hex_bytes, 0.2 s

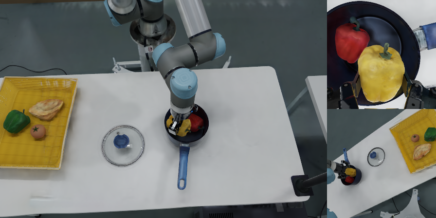R 54 914 384, 0 100 -1, -48 0 -88, 62. Camera 1011, -1 90 44, 100 1 0

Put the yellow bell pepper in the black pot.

804806893800800800BFE
